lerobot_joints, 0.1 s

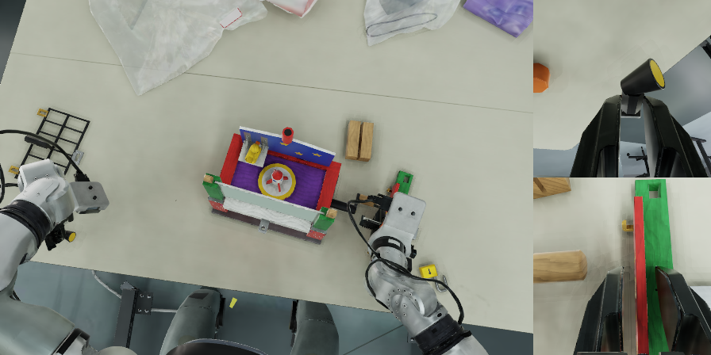R joints -29 -63 39 -20 97 18 -56, 313 -204 25, 70 -12 -71, -18 -98 0, 20. L joints -104 84 -129 5 -32 46 -66, 174 353 47, -37 18 -91, -75 -63 18, 13. Camera 141 -16 837, 24 4 -97, 17 -98 0
{"right_j1.pos": -29.0, "right_j2.pos": -62.8, "right_j3.pos": 39.0, "right_j4.pos": -20.4, "right_j5.pos": 96.6, "right_j6.pos": 17.6, "right_j7.pos": -55.9, "right_grip.pos": 24, "left_j1.pos": -103.9, "left_j2.pos": 84.4, "left_j3.pos": -128.8, "left_j4.pos": 4.6, "left_j5.pos": -32.0, "left_j6.pos": 45.8, "left_j7.pos": -66.2, "left_grip.pos": 16}

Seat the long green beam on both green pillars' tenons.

{"right_j1.pos": -30.2, "right_j2.pos": -61.2, "right_j3.pos": 40.1, "right_j4.pos": -16.7, "right_j5.pos": 95.0, "right_j6.pos": 18.1, "right_j7.pos": -53.9, "right_grip.pos": 24, "left_j1.pos": -103.9, "left_j2.pos": 84.4, "left_j3.pos": -128.8, "left_j4.pos": 4.6, "left_j5.pos": -32.0, "left_j6.pos": 45.8, "left_j7.pos": -66.2, "left_grip.pos": 0}
